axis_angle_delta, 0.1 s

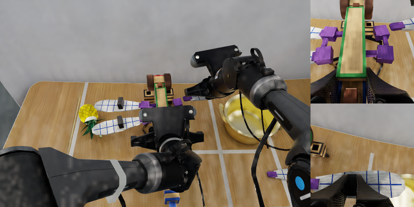R 386 -107 148, 54 7 -84, 22 -98 5, 12. L 274 21 123, 77 6 -64, 8 -100 0, 31. Camera -51 43 661, 60 0 -80, 0 -100 0

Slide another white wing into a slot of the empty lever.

right position: -0.6 0.0 -0.1; rotation: -0.10 0.99 0.10 0.9; gripper: 0.0
left position: 0.0 0.0 0.0; gripper: 1.8
